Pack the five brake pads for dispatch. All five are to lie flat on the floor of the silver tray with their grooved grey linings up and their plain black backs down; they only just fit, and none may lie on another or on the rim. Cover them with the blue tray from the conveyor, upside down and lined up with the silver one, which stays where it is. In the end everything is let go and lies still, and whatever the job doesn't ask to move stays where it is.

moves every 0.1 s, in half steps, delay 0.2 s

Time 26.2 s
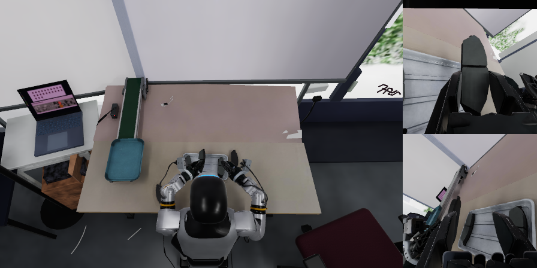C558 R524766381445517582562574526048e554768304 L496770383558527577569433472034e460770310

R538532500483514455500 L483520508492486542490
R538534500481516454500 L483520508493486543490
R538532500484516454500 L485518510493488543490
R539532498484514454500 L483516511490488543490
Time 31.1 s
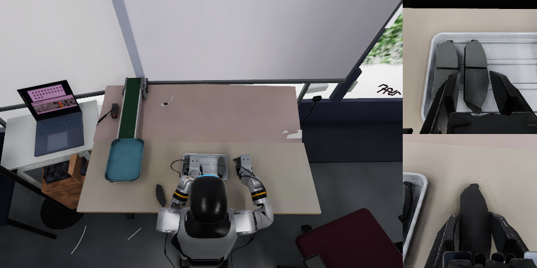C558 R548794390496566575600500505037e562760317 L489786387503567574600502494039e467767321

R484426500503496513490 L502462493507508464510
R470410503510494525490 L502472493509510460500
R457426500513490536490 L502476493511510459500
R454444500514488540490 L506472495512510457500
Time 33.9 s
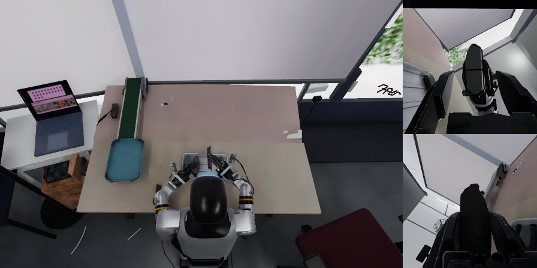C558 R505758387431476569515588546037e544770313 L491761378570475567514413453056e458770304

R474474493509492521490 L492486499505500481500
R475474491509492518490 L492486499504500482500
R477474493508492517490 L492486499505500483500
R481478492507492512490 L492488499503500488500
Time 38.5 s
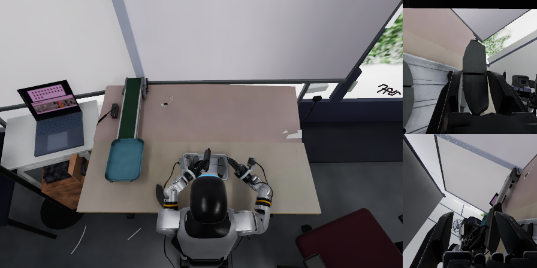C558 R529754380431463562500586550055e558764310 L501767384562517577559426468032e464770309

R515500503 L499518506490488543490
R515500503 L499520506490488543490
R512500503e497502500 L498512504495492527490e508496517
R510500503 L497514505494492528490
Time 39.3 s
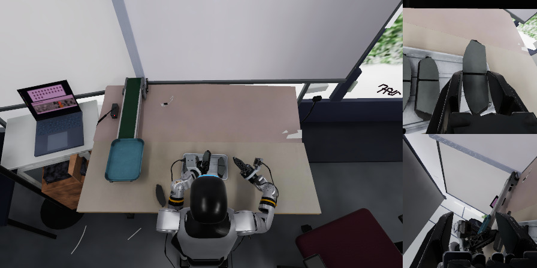C558 R533753380432462563499586551055e560763311 L501773385542546578587454480032e467769316

Re500500500 L497508502497494512490e497496510
L495512504495492519490
Re500500500 L498504504495494514490e501494514
L499510506494492522490
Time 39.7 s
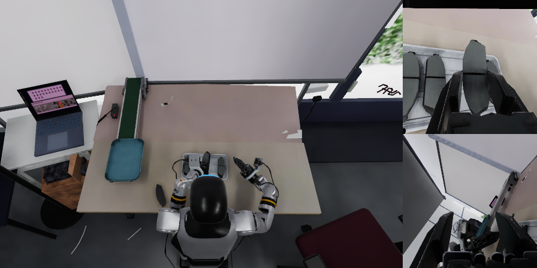C558 R533754380432463564500586550055e560763311 L500775385532553578593466485032e468768318

Re500500500 L497510502495494517490e503494513
Re500500500 L498506504499496511490e497496510
L495510504496494518490
Re500500500 L498506504497494515490e504494515
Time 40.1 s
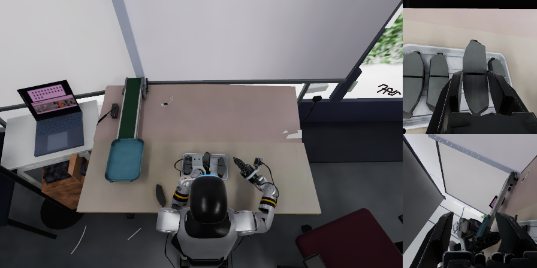C558 R533754380432463564500586550055e560763311 L501777385525558577596475487032e469767321

L498510507494492525490
Re500500500 L495508504496492518490e507492515
Re500500500 L495504504497494510490e499494511
L494508505496492518490
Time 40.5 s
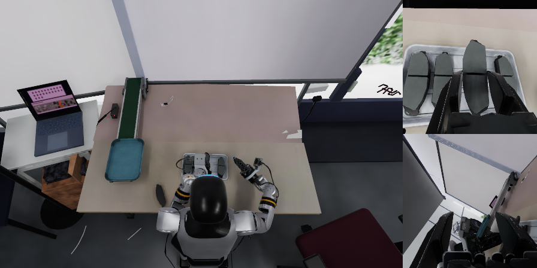C558 R533754380432463564500586550055e560763311 L501778386517562576598486490032e469766323

L495516507496492521490
L497524505496492521490
L491524505496492518490
L493518508499492511490
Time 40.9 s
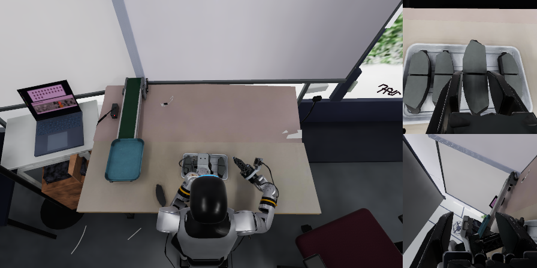C558 R533754380432463564500586550055e560763311 L501781386509566575600495492032e471765325

L495514507502494506490
L495512507502496503490
L495512507
L491512507
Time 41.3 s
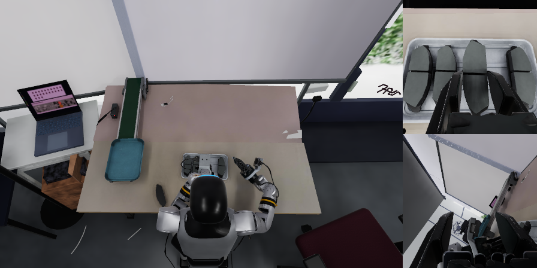C558 R533754380432463564500586550055e560763311 L502785386506567574600499493032e471765325

L489508506501494502490
L491502505503494500490
L491498505
L494496505
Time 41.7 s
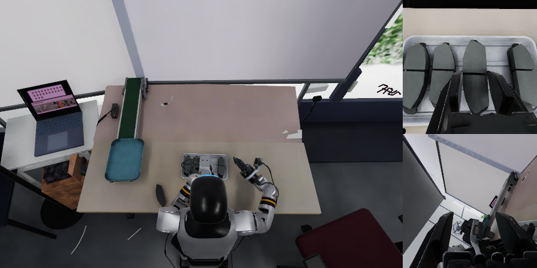C558 R533754380432463564500586550055e560763311 L501787386505567574600499494032e470765325

L492494506
L492496506
L494496505
L495496504
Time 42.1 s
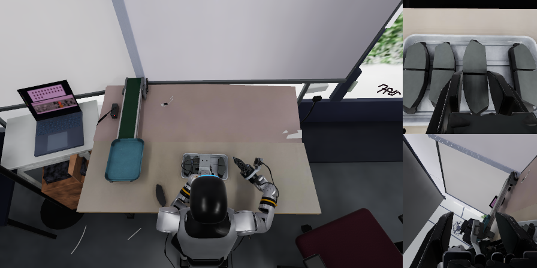C558 R533754380432463564500586550055e560763311 L501787386505567574600499494032e470765325

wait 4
L496506501
L493512501501500502490
L493520501
L497528500
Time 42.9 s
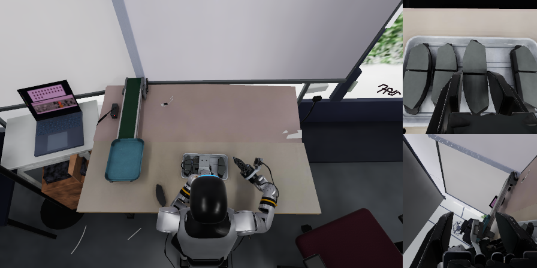C558 R533754380432463564500586550055e560763311 L500787387503566575600500496032e470765324

L502524499
L500514497
L500506497500502500514
L500506497500502500506
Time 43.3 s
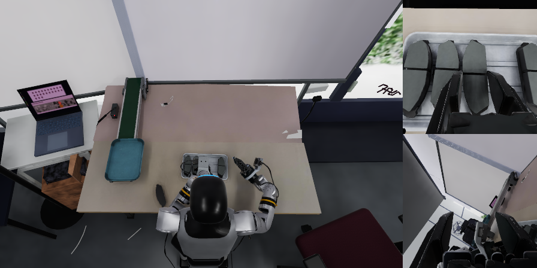C558 R533754380432463564500586550055e560763311 L500790387503566575600500496032e469766324

L500506497
L499508496
L496502495
L498494497
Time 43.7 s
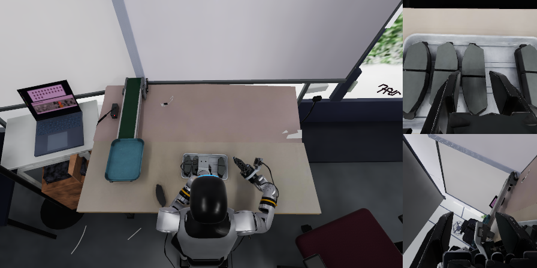C558 R533754380432463564500586550055e560763311 L500789387504565576600500495038e469766324

L500488497
L502484499
L499464498
L495448497
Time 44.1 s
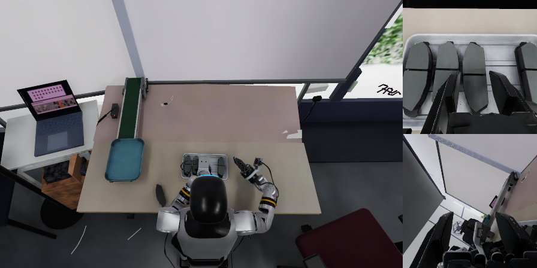C558 R533754380432463564500586550055e560763311 L500788386504565576600502494038e469765324

L471456482502494499522
L445472469504488499522
L440484466507488499512
L438486467507488499500
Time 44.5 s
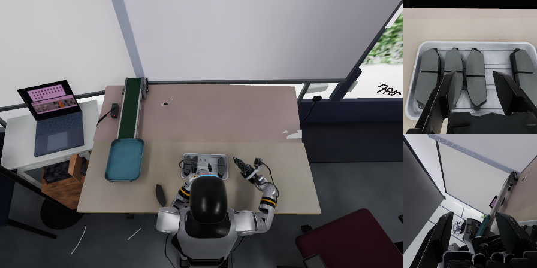C558 R533754380432463564500586550055e560763311 L496782384501565576600502497059e469766323

L436492464507488499500
L429496461509488498500
L429494461510486500500
L430492463512486499500e463506437
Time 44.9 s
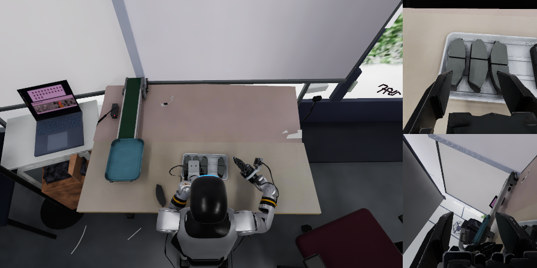C558 R533754380432463564500586550055e560763311 L484781377494562578600503505059e463769314

L430492463510486497500
L423494464510484500500
L423492464511484501500
L425494462511484501500
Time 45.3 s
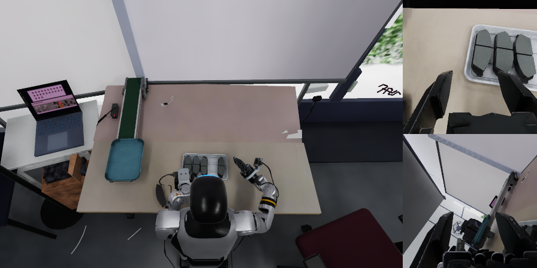C558 R533754380432463564500586550055e560763311 L472781369489558580599502512059e455769302

L425492462513484500500
L423492464513484500500
L423490466513484500500
L425490470511484501500e465450433
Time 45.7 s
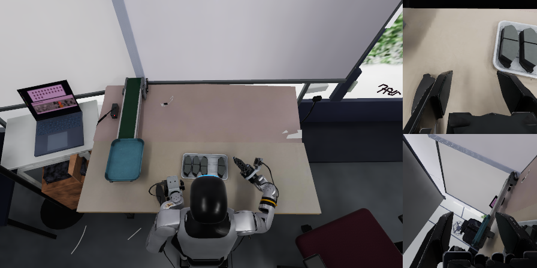C558 R533754380432463564500586550055e560763311 L459782361482555581598502521059e447764289

L431492473511486501500e471450444
L440494476510488503500
L447496478507488502500
L459496486505492503500
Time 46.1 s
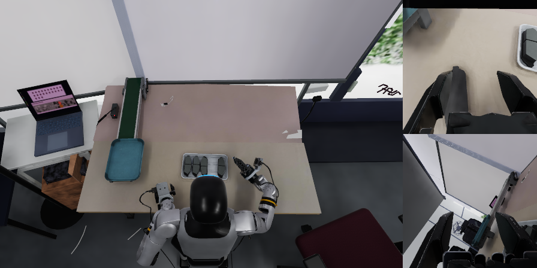C558 R533754380432463564500586550055e560763311 L449782355476551582596500528059e443757278

L470506491501494504500
L477516493
L481520492495496504500
L485520491494496502500e489490499
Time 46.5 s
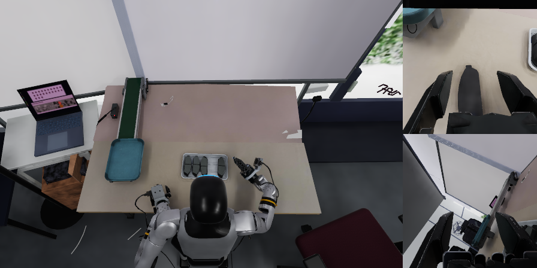C558 R533754380432463564500586550055e560763311 L445782354474549583595499531059e442754275

L488522491493498501500e487490500
L490524490493498498500
L490524490493498498500
L493516491
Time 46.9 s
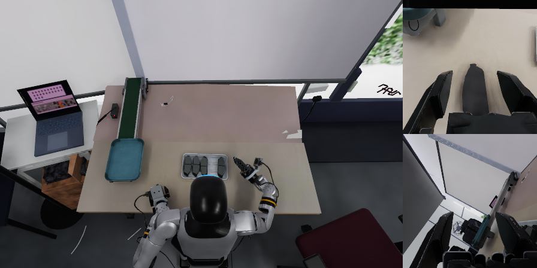C558 R533754380432463564500586550055e560763311 L443785354473550582595500532059e441753275

L493512491
L494506492
L494506492
L494506492
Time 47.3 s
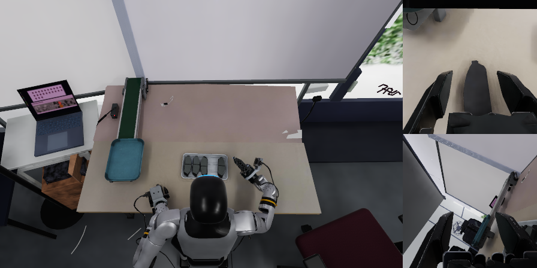C558 R533754380432463564500586550055e560763311 L443786354473551582595500531059e441753275

L494506492
L494504492
L496502495
L496500498
hold
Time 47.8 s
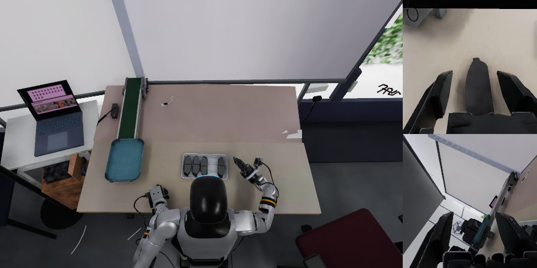C558 R533754380432463564500586550055e560763311 L443787353473553581595500532059e441753275

hold
L501512502497496500495
L505528503494496499495
L510536503490496497500
L512538499490498497500
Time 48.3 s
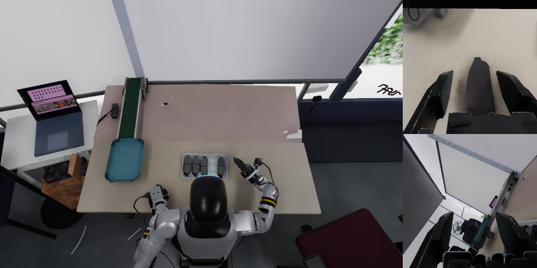C558 R533754380432463564500586550055e560763311 L442788354472553580594500533055e442754275

L509526498493498498500
L508514497
L507506499497502500469
L506504501500502500469
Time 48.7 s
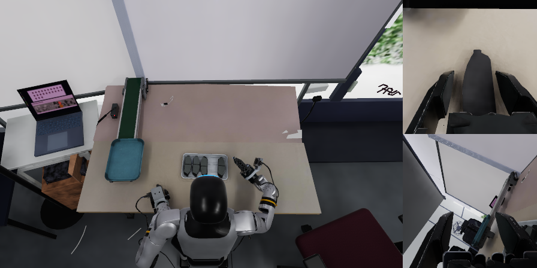C558 R533754380432463564500586550055e560763311 L443793353471557577594500535055e443756277

L506504501499502498483
L504502499500500500488
L504502499500500500488
L504502499500500500488
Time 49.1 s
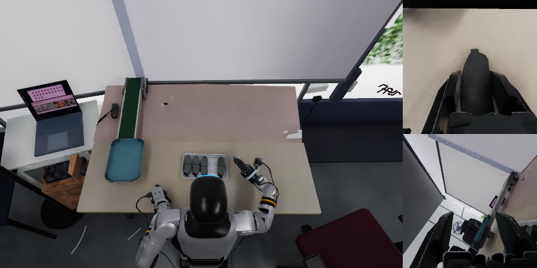C558 R533754380432463564500586550055e560763311 L443793354471557577594500535037e443756277

L505480509
L505456519
L516434530503506490490
L519418541512508483490
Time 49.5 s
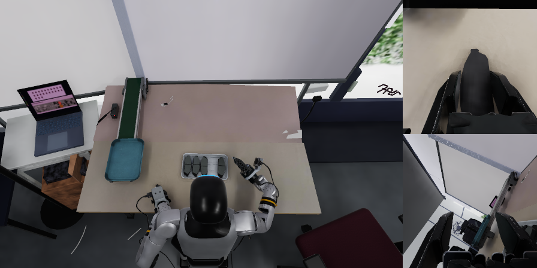C558 R533754380432463564500586550055e560763311 L445792354472559576594501534037e442757279

L521440530510508484490
L527456525513510477490
L535464526518512471490e486492508
L545462531522516463490e488494507
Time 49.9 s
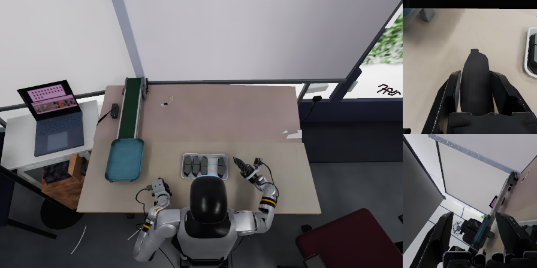C558 R533754381432463564500586550055e560763311 L448782359481558579595491530037e439757283

L549460533523516462490
L550466532522516460490
L544462534523514462490
L544462534523516462490
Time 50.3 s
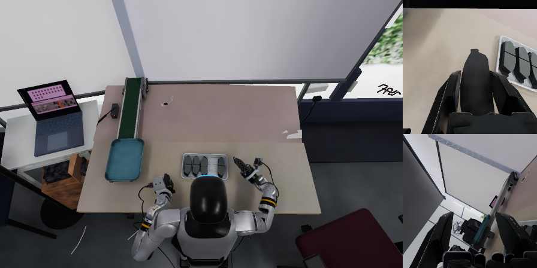C558 R533754381432463564500586550055e560763311 L457778364501551586593468518037e439757284

L546460533523516462490
L546460533522516460490
L546462533522516460490
L549462530522516460490
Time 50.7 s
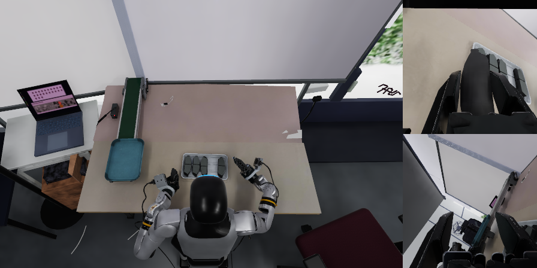C558 R533754381432463564500586550055e560763311 L465773369520539590584447504037e440759286

L551462529522516460490
L554462526521518458490
L551464526521518458490
R489502499 L553462525522518457490
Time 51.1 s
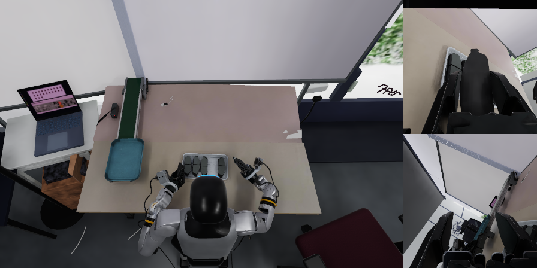C558 R533754381432463564500586550055e560763311 L473769374536523591570429490037e443762290

R478506497 L553462525524520459490
R465508494 L553460525524520459490
R458510495 L551462526522520460490
R449512494 L553460525521518458490
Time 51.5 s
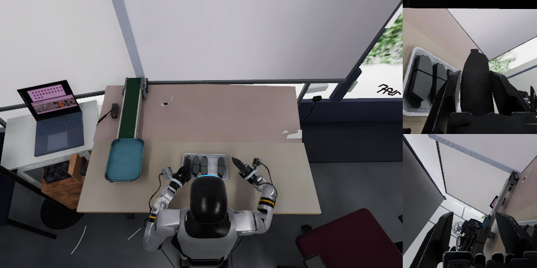C558 R530754380433462564499586550055e558765310 L482764378548503587550417475037e447766295

R444514493 L551460523521518458490
R441516493 L549462520520518461490
R445514492 L542466518518516465490
R454512493 L535470513515514470490
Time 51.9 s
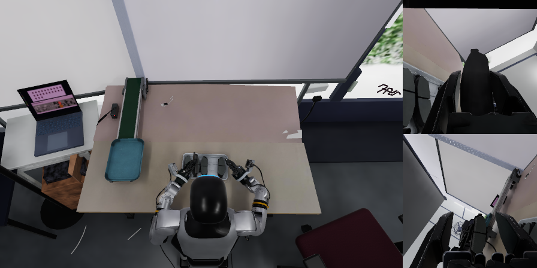C558 R521756379433462564498586550055e553768308 L491760383555483582528412463037e452768301

R471510495 L522474508512510480490
R473508495 L521474507512508483490
R473510495 L521470507512508483490
R473508495 L521470507511508481490
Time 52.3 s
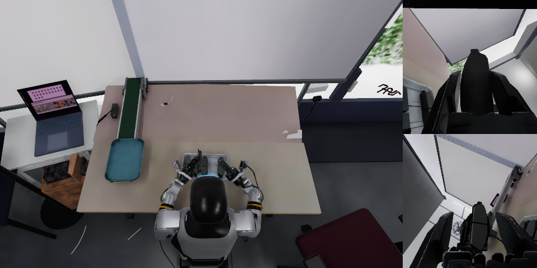C558 R516757379433462564499586551055e549769307 L494759385557473578516411457037e455769305

R476508496 L519472505510508484490
R478508494 L519472505510508484490
R478508494 L518472504510508484490
R478508494 L518472504510506484490
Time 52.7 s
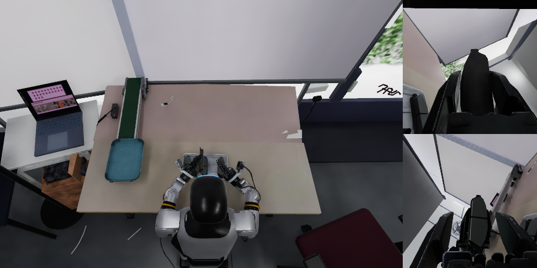C558 R513758378433462564499586551055e547770306 L496757386557467575509412454037e457769308

R481506495 L514474502510506487490
R486504495 L511474501508504491490
R489502496 L509476498508504494490
R492504496 L509476498508504494490
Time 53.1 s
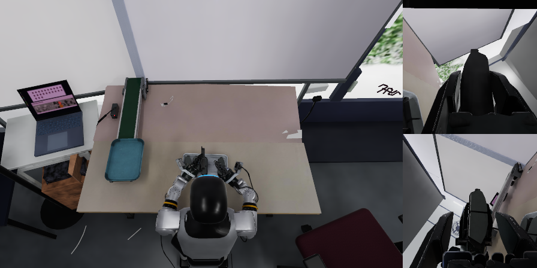C558 R511758378433462564500586551055e546770306 L498757387557463574504412453037e458769309

R492504496 L509474498508504494490
R492504496 L509476498508504494490
R493504495 L506480498506502495490
R495502497 L504486499
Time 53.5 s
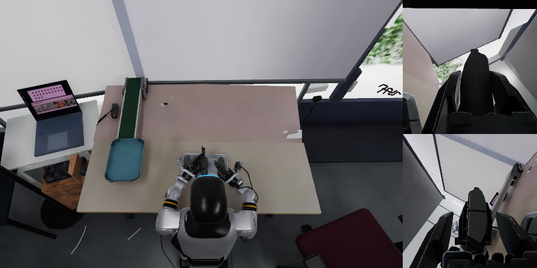C558 R510759378433462564500586551055e546770306 L498755387557461573503413451037e458769310

R496500498 L502490499
L502494499
hold
hold
